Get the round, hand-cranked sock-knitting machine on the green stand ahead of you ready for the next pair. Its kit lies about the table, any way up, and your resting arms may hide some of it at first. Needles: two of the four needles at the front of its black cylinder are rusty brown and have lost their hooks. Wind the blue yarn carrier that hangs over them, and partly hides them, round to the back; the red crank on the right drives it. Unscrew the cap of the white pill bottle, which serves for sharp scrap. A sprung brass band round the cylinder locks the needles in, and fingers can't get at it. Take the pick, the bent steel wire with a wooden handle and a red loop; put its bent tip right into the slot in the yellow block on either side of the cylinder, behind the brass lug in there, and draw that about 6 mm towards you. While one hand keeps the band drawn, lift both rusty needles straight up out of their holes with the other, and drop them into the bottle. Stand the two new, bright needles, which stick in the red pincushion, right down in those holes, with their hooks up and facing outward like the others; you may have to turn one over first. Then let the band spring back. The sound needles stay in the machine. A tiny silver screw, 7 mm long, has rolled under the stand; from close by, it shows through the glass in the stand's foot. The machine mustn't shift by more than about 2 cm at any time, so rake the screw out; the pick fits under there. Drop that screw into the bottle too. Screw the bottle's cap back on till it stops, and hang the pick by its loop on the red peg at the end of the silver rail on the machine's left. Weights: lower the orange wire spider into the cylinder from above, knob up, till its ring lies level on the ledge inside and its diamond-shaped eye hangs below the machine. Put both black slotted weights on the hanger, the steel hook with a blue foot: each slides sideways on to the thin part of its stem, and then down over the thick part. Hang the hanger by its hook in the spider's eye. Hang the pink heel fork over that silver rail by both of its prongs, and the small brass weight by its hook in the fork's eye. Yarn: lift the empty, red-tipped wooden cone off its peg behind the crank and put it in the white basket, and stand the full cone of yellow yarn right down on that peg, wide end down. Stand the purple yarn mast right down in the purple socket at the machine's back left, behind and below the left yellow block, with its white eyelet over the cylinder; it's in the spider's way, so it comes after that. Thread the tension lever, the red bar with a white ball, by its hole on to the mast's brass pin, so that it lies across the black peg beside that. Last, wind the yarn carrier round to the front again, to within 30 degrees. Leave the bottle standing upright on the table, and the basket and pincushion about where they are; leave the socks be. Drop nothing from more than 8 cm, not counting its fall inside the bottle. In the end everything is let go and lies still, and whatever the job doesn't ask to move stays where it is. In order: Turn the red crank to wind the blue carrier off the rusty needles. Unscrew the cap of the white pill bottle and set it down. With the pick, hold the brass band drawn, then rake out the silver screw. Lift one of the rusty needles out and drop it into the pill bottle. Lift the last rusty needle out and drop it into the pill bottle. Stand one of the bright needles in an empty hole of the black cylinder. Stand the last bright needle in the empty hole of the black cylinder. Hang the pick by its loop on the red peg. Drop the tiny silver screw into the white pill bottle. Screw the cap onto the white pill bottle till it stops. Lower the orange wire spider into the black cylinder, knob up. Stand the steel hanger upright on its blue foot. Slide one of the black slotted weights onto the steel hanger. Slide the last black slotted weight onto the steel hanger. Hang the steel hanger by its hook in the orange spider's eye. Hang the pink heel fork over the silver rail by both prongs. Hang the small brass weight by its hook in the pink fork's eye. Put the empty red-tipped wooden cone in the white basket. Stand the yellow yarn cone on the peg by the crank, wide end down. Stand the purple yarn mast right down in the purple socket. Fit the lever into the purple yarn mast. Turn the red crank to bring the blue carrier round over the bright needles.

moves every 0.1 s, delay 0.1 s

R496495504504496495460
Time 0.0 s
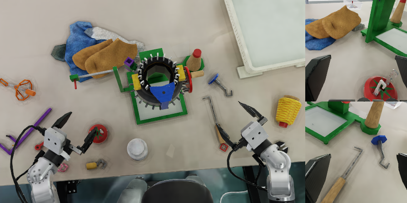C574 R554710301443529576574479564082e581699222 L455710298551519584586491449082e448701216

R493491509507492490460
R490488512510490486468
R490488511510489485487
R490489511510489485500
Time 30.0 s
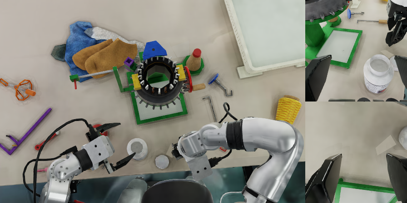C574 R529722281498600507408501460054e568653274 L488694284578542546545513412080e438689223

R525501509502503500500e520504487 L501479510494498507500e487465530
R527499513503504501500 L503473513494498508500
R535497519504507501500 L506466515493499510500
R523500511502504501500 L502480509492497506500
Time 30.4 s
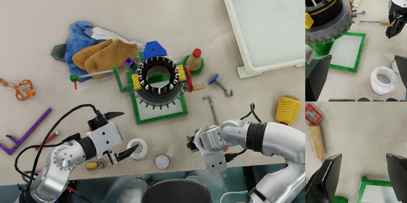C574 R539721286497599511406501467054e576653268 L490684288573553543541517410080e434676236

R525501511502504500500 L502484508490497505500
R529500513502505501500 L505481510490497506500
R537499517503508501500 L507473513491497509500
R526500511502505500500 L502491507487496506500
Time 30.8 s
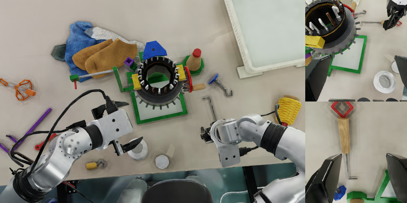C574 R549720291496599515403500474055e581652264 L494674291568562540538517409080e436661248

R512501505 L503494511484495510500
R503502501 L509483517486495513500
R501502500 L518479525487496516500e545454534
L511490531487492516500
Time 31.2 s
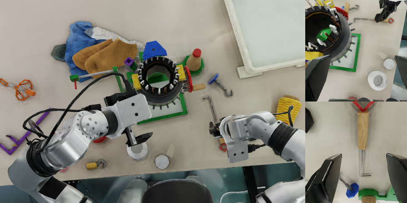C574 R552720293497599517403501476055e583652262 L500669293557577527534507406080e446651261

L507495527491493511500
L506497525495495506500
L508496522497496504500
L510493520499498503500
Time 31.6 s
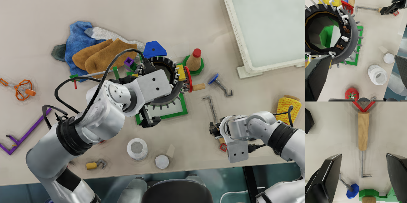C574 R552721293497599516403501476055e583653262 L504671300545587518536500407080e458641266

L509491518500498502500e519485499
L506491516e515487498
L506491512501498499500
L507492510500498499500
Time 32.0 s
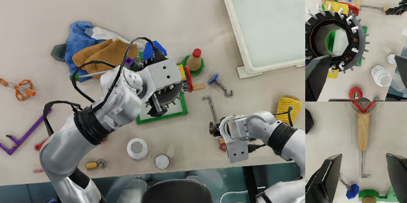C574 R552721293497599516403501476055e583653262 L506672305541590516537500407080e464638268

L507490509
L506489511502498499500
L505488511502498499500
L503488509503499499500
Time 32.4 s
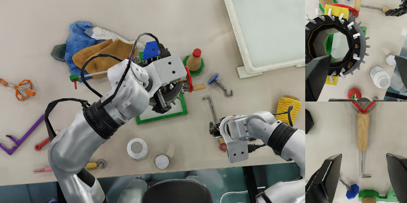C574 R552721293497599516403501476055e583653262 L509672306539591513536497407080e468637268

L500488507504498498500
L501488505504498498500
L501488504504498498500
L501488504504498497500
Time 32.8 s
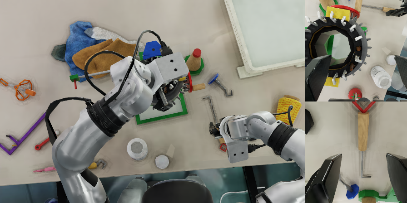C574 R552721293497599516403501476055e583653262 L509672307538591513536498407080e469637269

L501488504504499497500
L501490503503499497500
L501494502
L501497501
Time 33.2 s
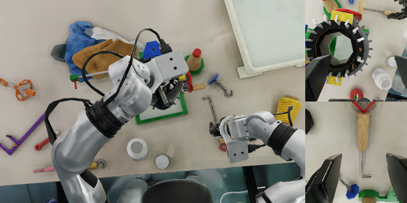C574 R552721293497599516403501476055e583653262 L509670308540590516537500407080e469636268

hold
hold
hold
hold
R500506500500500500475
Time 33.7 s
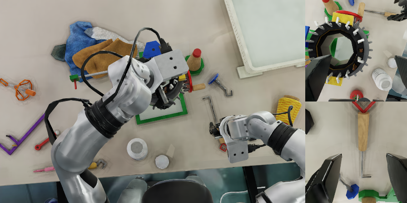C574 R552721293497599516403501476055e582653262 L509669308541590516537500407080e469636268

R500512501500501500475
R500515502500501500486
R500513504
R501511504
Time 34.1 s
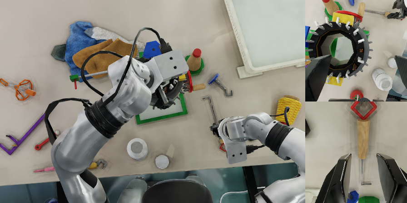C574 R552726292497599514403501476031e582655263 L509669308541590516537500407080e469636268

R501506503
R500505503
R500506503
R500508503
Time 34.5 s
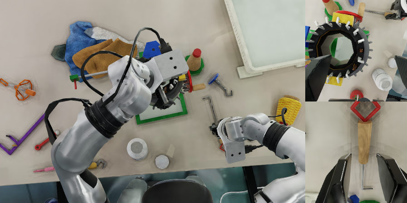C574 R552728293497599515403501476031e581656264 L509669308541590516537500407080e469636268

R500507503
R500506503
R500503502
hold
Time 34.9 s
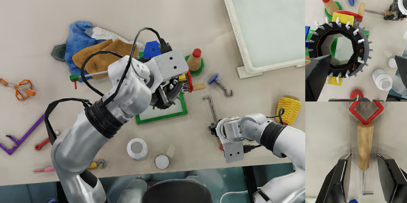C574 R552731293497599515403501476031e581657265 L509669308541590516537500407080e469636268

hold
hold
hold
R500500500500500500470
R500500500500500500470
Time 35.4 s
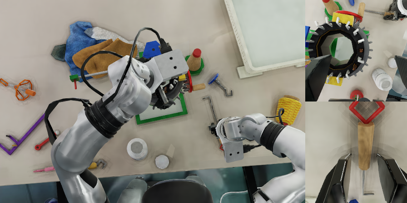C574 R552731294497599515403501477016e581657265 L509669308541590516537500407080e469636268

R500500500500500500484
R500500500500500500487
R500500500500500500487
R500500500500500500487
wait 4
R499484501
R499468503
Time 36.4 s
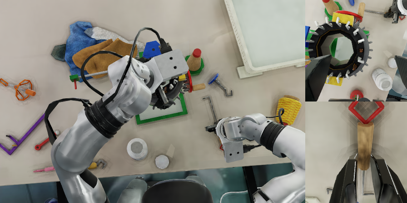C574 R552730294498599516403502476014e581656265 L509669308541590516537500407080e469636268

R494453508502500501490
R489447512503499501490
R485444514504498502490
R483443515504497502490
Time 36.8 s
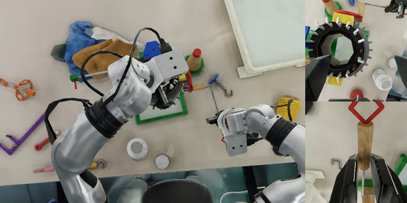C574 R550711299498598522403503475014e580649263 L509669308541590516537500407080e469636268

R479443511505494503490
R476442508507493504490
R476455502506493505490e494490499
R476468498505493504490e495494501
